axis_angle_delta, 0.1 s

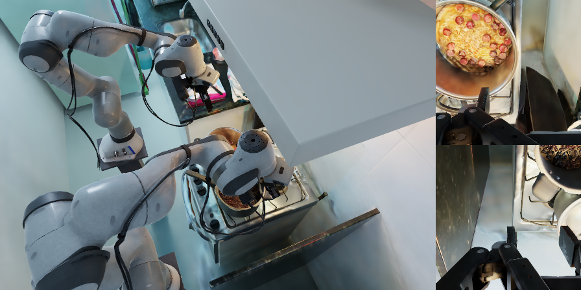R 469 -243 370, 28 -1 -96, -1 100 -1, 45. L 403 234 331, 16 -1 -99, 1 100 -1, 88. Camera 172 -550 1223, 19 52 -83, 94 -35 -1

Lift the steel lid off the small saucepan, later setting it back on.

right position: 1.7 2.1 -0.9; rotation: 0.06 0.96 -0.28 1.6
left position: 0.8 -2.4 -1.4; rotation: 0.17 0.99 0.00 2.6
